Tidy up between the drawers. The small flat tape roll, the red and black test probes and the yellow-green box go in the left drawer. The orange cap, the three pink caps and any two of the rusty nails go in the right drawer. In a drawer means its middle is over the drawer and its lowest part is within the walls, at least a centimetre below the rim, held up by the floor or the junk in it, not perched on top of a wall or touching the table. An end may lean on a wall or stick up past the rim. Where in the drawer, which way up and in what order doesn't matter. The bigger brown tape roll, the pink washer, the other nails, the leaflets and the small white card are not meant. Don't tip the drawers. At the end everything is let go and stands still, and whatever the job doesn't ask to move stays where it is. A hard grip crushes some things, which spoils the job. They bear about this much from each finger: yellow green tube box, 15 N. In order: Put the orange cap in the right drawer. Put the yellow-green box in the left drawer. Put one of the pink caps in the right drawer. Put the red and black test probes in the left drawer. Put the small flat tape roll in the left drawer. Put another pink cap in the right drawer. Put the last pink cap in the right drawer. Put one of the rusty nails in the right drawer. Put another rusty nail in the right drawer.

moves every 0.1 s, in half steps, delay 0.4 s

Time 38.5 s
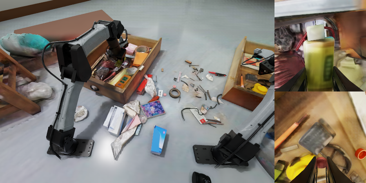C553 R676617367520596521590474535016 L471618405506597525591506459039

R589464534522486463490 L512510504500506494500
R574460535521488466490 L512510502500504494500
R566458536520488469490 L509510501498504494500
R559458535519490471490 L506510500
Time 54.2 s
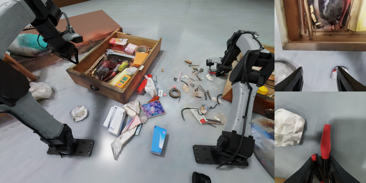C553 R632636385500600498537502593025 L422582363499598519589509456051

R501496502
R501474502507500497500
R501450504515500494500
R501408504523508493500
R503364507530516490500
R507326517538526487500
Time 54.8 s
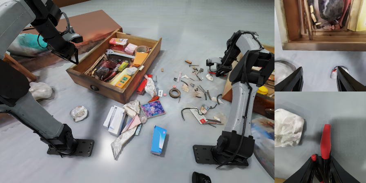C553 R632636385500600498537502593025 L422582363499598519589509456051

R504356516532520489500
R502360510529524493500
R480366499527528498500
R462352496530532499500
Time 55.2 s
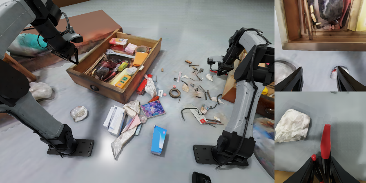C553 R632629384502600504540496591025 L422582363499598519589509456051

R435368489527530502500
R409394488524526506500
R399430490520524507500
R402454498519526510500
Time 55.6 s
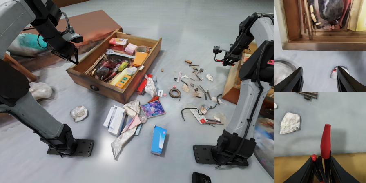C553 R633612387507598516551482584025 L422582363499598519589509456051

R411460503523526510500
R416456505525528509500
R414450506528526511500
R411444509529526512500
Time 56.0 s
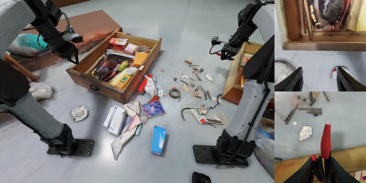C553 R619600384507598521561479576025 L422582363499598519589509456051

R411446509527526513500
R410450507526526516500
R409454504524526516500
R408454502524526516500
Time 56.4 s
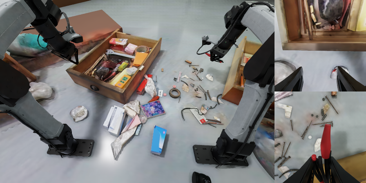C553 R605600382505597524571480568025 L422582363499598519589509456051

R408452502524526518500
R408452502525526520500
R411452503523526521500
R411452503522526523500
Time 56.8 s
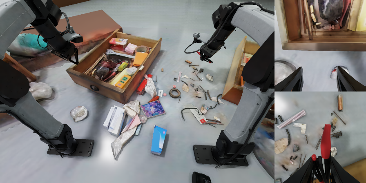C553 R590598382502596528578481559025 L422582363499598519589509456051

R409452504522526523500
R409454499520524524500
R408452500519524527500
R408450500519524527500
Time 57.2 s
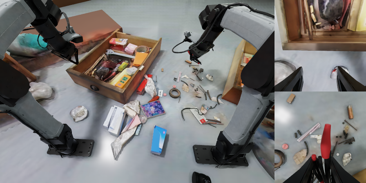C553 R575597381498595532586485550025 L422582363499598519589509456051

R408450500517524528500
R406448501517524528500
R406448501516524530500
R405446505516524530500
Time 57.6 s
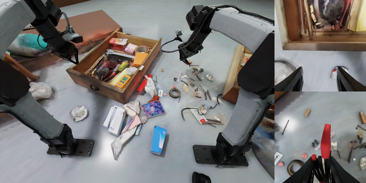C553 R561596380493594534591492540025 L422582363499598519589509456051

R405446510517524532500
R403448510515524533500
R403458510512524532500
R401466511510522530500
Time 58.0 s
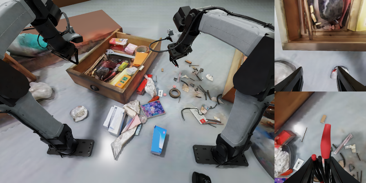C553 R547595378488593536595500531025 L422582363499598519589509456051

R399470512508522531500
R401470511505522530500
R401466511506522532500
R400466509506522532500
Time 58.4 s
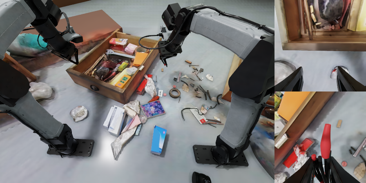C553 R532592377481590539597511521025 L422582363499598519589509456051

R402468507504522531500
R400470507504520531500
R399474505502520532500
R405478503501520530500
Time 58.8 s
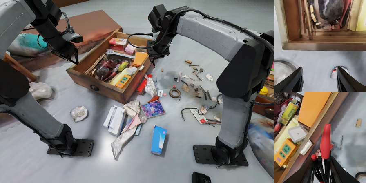C553 R518591376476588540597522511025 L422582363499598519589509456051

R403482504499520530500
R401486505499520530500
R403490504499520530500
R406500501499520530500
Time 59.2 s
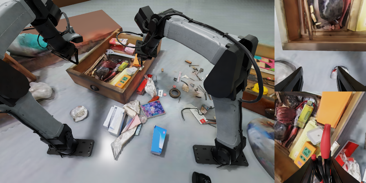C553 R503591375469586540594533502025 L422582363499598519589509456051

R406504503499520530500
R405504505499520530500
R403506510500520532500
R405508510500518532500
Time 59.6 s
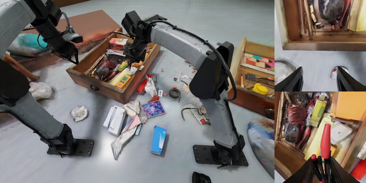C553 R488594374464585539590542492025 L422582363499598519589509456051

R410512507499518530500
R415518508499518530500
R421526507498518529500
R428530507498518527500
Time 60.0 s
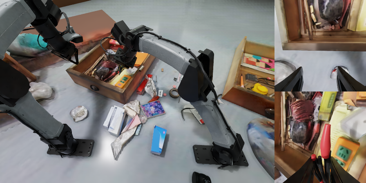C553 R476601373460583538585550481025 L422582363499598519589509456051

R444512511502514523500
R458510512504512520500
R469502514505510517500
R475506514504510516500
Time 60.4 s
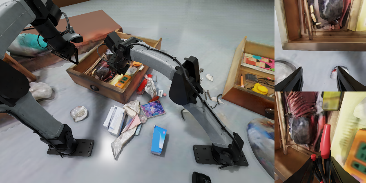C553 R465610372456582537578555471025 L422582363499598519589509456051

R478510511503508512500
R480510508504506509500
R480510508503504507500
R481510505505502507500
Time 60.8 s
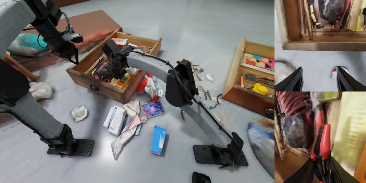C553 R461617372455581537573557464025 L422582363499598519589509456051

R483510505505502507500
R481498505506502509500
R483496505507500508500
R483498505507500506500
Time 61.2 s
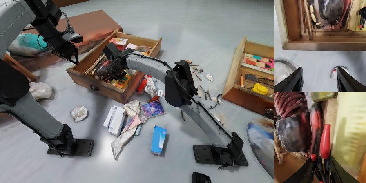C553 R461621373455582537571557460025 L422582363499598519589509456051

R484498504507498506500
R486496503506498504500
R486496503506498504500
R488496503506498504500
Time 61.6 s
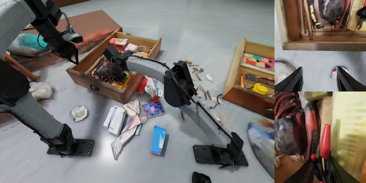C553 R460623373455581537570558458025 L422582363499598519589509456051

R488496503506498504500
R488496503506498504500
R490496502
R493496498
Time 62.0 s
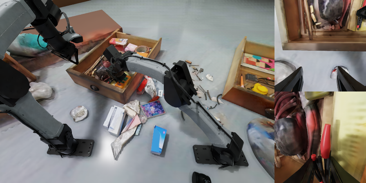C553 R460623373455581537570558458025 L422582363499598519589509456051

R496496500
R498496501
R501494504
R502494506
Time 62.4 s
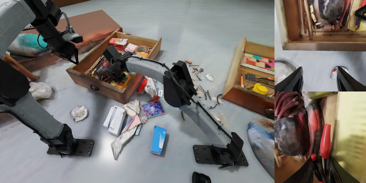C553 R459623373453580537569560459025 L422582363499598519589509456051

R503494503
R503494503
R503496503
R503496503
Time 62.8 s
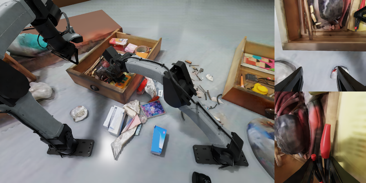C553 R458624373452580537569560460025 L422582363499598519589509456051

R503496501
R503496501
R503496501
R503496501500502500514
R503496501500502500513
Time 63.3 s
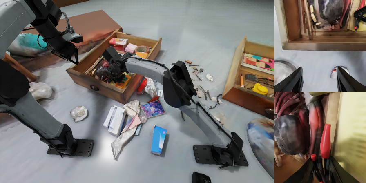C553 R458624373453579538569560461025 L422582363499598519589509456051

R504498500499502498508
R509504496
R509504496
R509504496
R507504497
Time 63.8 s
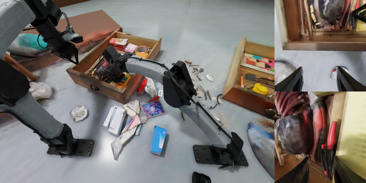C553 R457623374451578539568562461037 L422582363499598519589509456051

R507504495
R503502497
hold
hold
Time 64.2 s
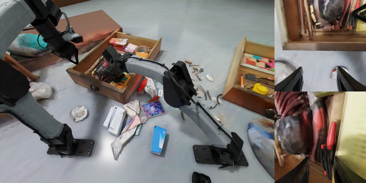C553 R458623374452578539569562461037 L422582363499598519589509456051

hold
hold
hold
R497478499501498504500
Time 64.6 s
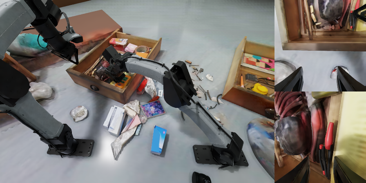C553 R458623373453579539569560461037 L422582363499598519589509456051

R497456499504498505500
R499412498512490504500
R502370499523482504500
R520334501530472501540
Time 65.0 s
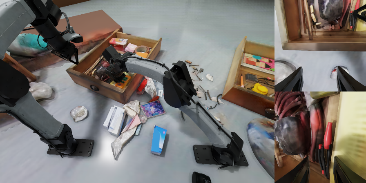C553 R459623373454580539569560460037 L422582363499598519589509456051

R512348504530476505540
R526342500532474500529
R543372500528474493509
R562398495522472485505
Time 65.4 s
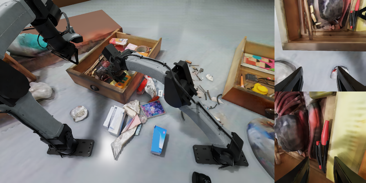C553 R461619371456582537574557463047 L422582363499598519589509456051

R572412493521472481500
R580434490518472480500
R580452486515472479500
R578462486515472479500
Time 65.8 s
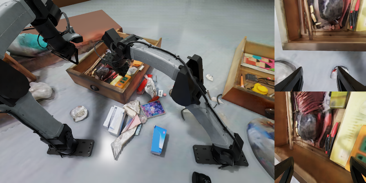C553 R466602370455580539580556477085 L422582363499598519589509456051

R575468488516470481500
R575472490516468481500
R574476490516468481500
R572480493515468483500
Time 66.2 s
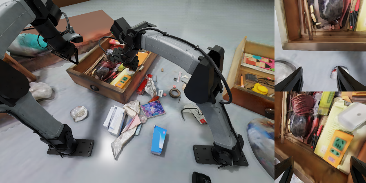C553 R481596367462585537589545488085 L422582363499598519589509456051

R572486493515468483500
R572488493513468484500
R571490494513468484500
R571494494513466484500
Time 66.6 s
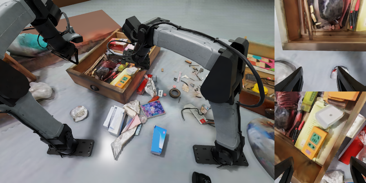C553 R496596364470589533595532500085 L422582363499598519589509456051

R570498492511466485500
R571500494509466484500
R569502494509464486500
R569504494509464484500
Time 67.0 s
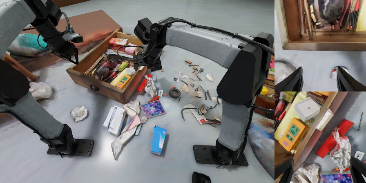C553 R510598360477593529597520513085 L422582363499598519589509456051

R570508492507464484500
R569510494506464487500
R569514494506464487500
R566522493504462488500
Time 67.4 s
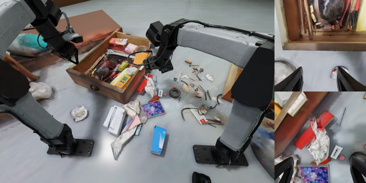C553 R524602357484596525596510526085 L422582363499598519589509456051

R560530494502462488500
R555534498503462490500
R545542504502462493500
R532542509505464496500
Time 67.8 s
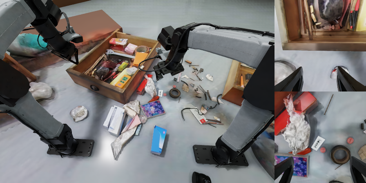C553 R537606354491598519592501539085 L422582363499598519589509456051

R519536514506468500500
R510532515506472500500
R505526519507478502500
R502526521508484503500
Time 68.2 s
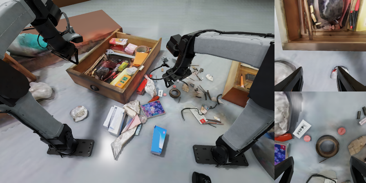C553 R549614350496599511585497552085 L422582363499598519589509456051

R500526517506488504500
R498526516503490503500
R496526517503492503500
R496528517503494503500
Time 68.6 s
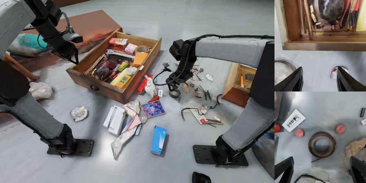C553 R553619349498600509579496562085 L422582363499598519589509456051

R499530513501494504500
R499526513501496504500
R495520515504496505500
R493516516504496505500
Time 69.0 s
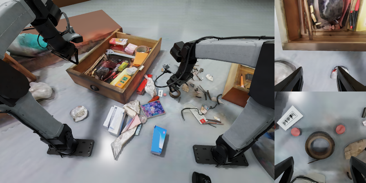C553 R554622350498600509576496564085 L422582363499598519589509456051

R491514514504496505500
R491512514504496505500
R491512514504498505500
R491512514504498505500
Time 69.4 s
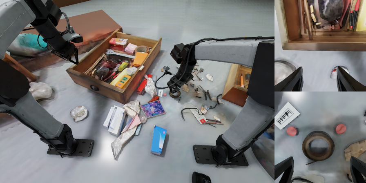C553 R555624350499600508576496565085 L422582363499598519589509456051

R492510512504498505500
R495506509
R495502504
R496500501
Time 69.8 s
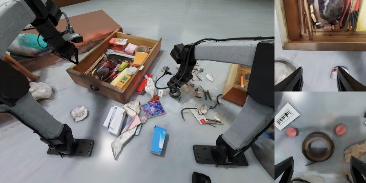C553 R555624350499600508575496566085 L422582363499598519589509456051

R496500500
hold
hold
hold
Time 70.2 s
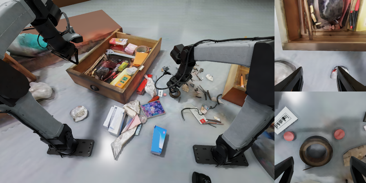C553 R554625352498599510575495566085 L422582363499598519589509456051

hold
R500516494493500498500
R500530489490500497500
R500534489490500495500
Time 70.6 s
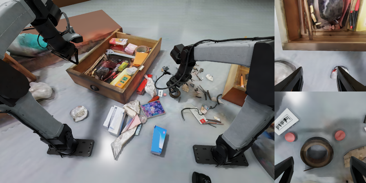C553 R554625352497599510575496566085 L422582363499598519589509456051

R500530489490500495500
R500524494492500497500
R500520496495502498500
R500518496495502498500
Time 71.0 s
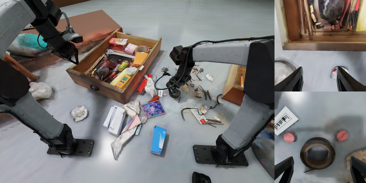C553 R554628351498600507575497566085 L422582363499598519589509456051

R501512497
R500514496495502498500
R500514496495500498500
R500516496495500498500
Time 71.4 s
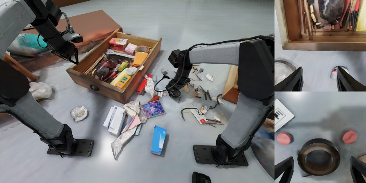C553 R554632350499600503575499566085 L422582363499598519589509456051

R500510496
R499504498
hold
hold
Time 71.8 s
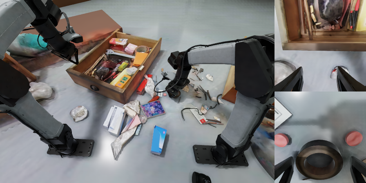C553 R555635349500600500575500566085 L422582363499598519589509456051

R499500498499502498495
R499500498499502498495
R500500500499502498492
R500500500499500498492
R500500500499500498492
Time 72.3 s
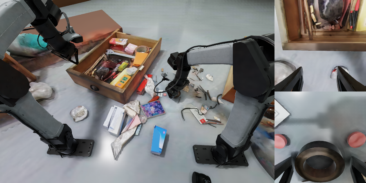C553 R555636349500600499575500566085 L422582363499598519589509456051

R500498500500500500492
R500498500500500500492
R500498500500500500492
R500498500500500500492
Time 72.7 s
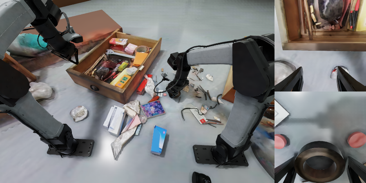C553 R555636349501600499575500566074 L422582363499598519589509456051

R500498500500500500492
R500498500500500500495
R500498500500500500495
R500498500500500500506
